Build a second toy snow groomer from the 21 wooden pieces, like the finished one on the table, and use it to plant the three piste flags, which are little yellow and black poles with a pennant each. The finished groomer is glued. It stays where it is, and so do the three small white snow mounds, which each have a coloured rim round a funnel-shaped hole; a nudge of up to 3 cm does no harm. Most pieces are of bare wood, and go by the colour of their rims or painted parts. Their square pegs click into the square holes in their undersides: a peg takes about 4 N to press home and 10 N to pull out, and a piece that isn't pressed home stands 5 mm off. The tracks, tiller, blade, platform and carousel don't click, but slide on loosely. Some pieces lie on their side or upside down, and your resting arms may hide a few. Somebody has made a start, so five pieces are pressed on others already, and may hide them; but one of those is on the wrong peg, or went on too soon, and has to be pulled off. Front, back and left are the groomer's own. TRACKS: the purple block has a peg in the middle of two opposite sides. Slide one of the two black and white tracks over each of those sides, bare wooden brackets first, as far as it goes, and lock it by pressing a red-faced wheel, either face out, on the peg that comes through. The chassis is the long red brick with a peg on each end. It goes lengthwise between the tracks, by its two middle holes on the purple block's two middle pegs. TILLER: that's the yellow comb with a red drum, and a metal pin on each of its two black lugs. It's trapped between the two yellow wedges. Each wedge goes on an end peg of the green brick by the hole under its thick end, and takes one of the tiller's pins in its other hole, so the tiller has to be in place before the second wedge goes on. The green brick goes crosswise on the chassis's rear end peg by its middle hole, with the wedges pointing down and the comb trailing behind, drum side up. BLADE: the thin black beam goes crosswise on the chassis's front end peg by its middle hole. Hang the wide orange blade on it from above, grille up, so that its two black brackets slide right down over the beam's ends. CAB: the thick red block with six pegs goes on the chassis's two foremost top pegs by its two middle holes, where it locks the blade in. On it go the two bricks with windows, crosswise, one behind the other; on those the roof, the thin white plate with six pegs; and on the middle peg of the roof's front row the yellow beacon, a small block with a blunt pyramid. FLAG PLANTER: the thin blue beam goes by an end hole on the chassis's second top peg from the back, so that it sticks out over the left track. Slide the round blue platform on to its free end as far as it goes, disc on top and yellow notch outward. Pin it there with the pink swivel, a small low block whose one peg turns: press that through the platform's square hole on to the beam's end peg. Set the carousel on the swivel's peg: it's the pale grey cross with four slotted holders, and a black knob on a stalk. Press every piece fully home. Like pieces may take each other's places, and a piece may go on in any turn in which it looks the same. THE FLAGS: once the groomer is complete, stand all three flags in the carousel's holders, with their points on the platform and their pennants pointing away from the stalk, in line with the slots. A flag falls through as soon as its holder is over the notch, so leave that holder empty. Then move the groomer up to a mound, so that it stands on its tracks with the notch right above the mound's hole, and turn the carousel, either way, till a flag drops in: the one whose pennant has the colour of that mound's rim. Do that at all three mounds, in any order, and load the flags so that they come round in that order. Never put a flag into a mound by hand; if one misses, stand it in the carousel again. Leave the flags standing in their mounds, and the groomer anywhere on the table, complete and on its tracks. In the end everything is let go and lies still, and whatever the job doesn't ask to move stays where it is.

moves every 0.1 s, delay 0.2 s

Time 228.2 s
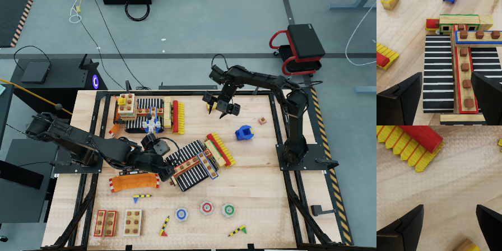C565 R536738375466588467412483545051 L486710316561570536550500414049

R518502534487534506500
R520502533486533506500
R520502531485532507500
R514505525488526506500
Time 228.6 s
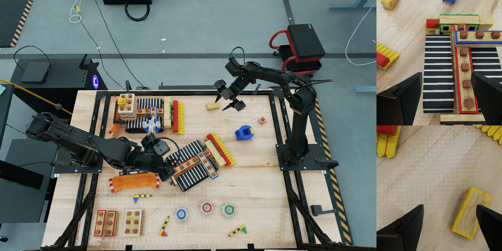C565 R543739388446580474444489582051 L486710316561570536550500414049

R507509519490521505500
R501506508495510503500
R500503502498503501500
hold
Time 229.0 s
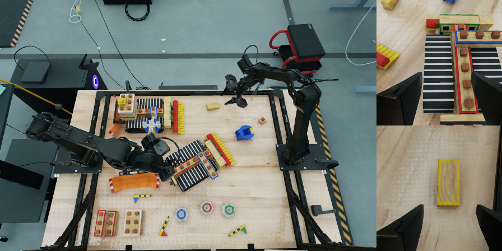C565 R548741397433572484476500597051 L486710316561570536550500414049

hold
hold
hold
R492507498
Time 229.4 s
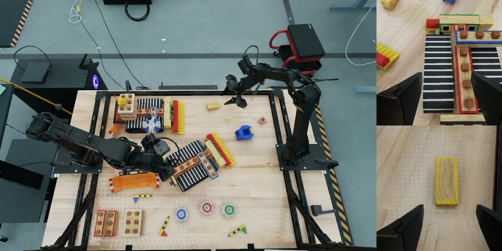C565 R548741397432572484477501597051 L486710316561570536550500414049

R484515496500500501500
R481520494
R482519496
R485516496
R487514496
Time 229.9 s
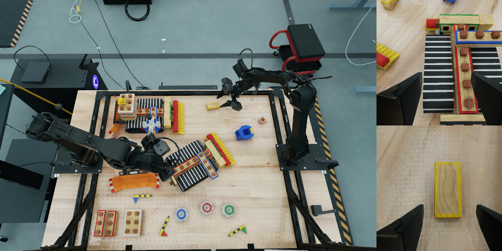C565 R542747396432571484477500597051 L486710316561570536550500414049

R490510497
R493507498
R497504499
R499502499
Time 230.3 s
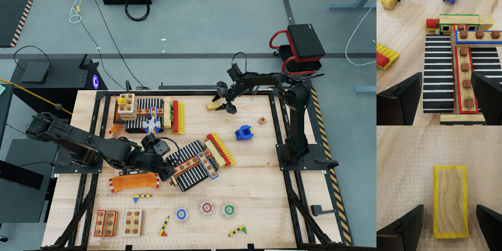C565 R537752395432571483477500597051 L486710316561570536550500414049

R500501500499500501460
R500500500499500501460
R500500500500500500461
R500500500500500500470
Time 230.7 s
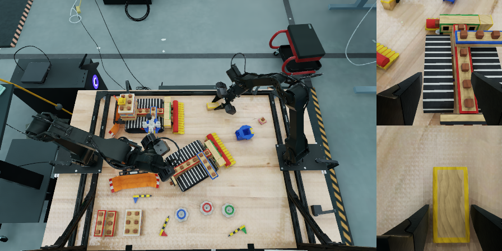C565 R537753395431571483477501597031 L486710316561570536550500414049

R500499500500500500470
R500500500500500500470
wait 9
R500493500 L504490493506510505500
R501485500 L508481486512520510500
R497477495499499500490 L512482482517527512500
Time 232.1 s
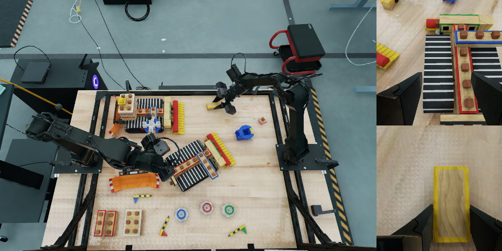C565 R537752395432571483477501597031 L487710316561570536549501413049

R494474490 L514488481519530512500
R485474473496495501490 L515492481520531512500
R480476459493493501490 L516493482520531511500
R479477447490491501490 L516494482520531510500
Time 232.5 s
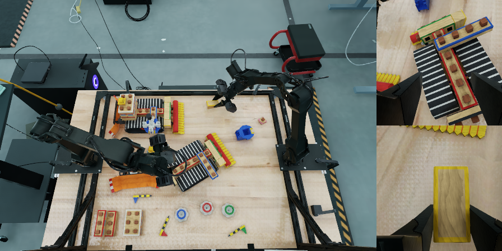C565 R534742391432571480475503597031 L492703308563573528506531405049

R481478442489490500490 L516494481520532510500
R486479439488489499490 L515495481521532509500
R490478438488489499490 L515496481521532508500
R496478438488488498490 L515496481520532507500
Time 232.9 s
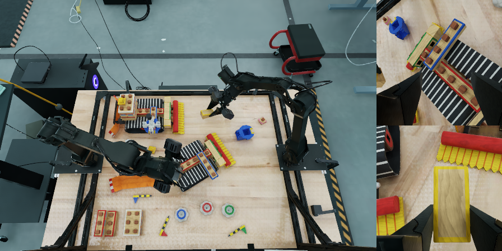C565 R526733368436566461461516591031 L498701301564574520462553424049

R499479438488488498490 L515496480520532507500
R503479437488488497490 L514496480521532506500
R505478438489488496490 L514496481521532505500
R509479438489488495490 L514498481521532504500
